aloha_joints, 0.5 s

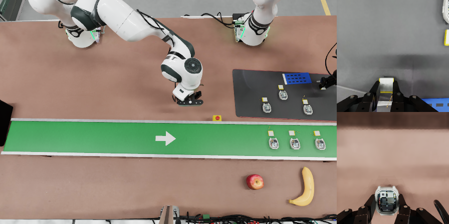R joints 50 58 8 -65 -8 124 58, 426 109 25, 1 0 -100, 3 -100 0, 41. L joints 22 20 20 -137 -16 154 55, 345 880 27, -1 0 -100, 2 -100 0, 24. Camera 859 22 1055, -33 -1 -94, 0 100 -2
[0.385, 0.342, 0.357, -2.397, -0.275, 2.694, 0.963, 0.27, 0.879, 1.018, 0.134, -1.140, -0.141, 2.166, 1.019, 0.46]

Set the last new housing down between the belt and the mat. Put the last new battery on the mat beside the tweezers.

[0.404, 0.369, 0.341, -2.386, -0.311, 2.722, 1.005, 0.00, 0.876, 1.057, 0.136, -1.087, -0.137, 2.156, 1.017, 0.02]
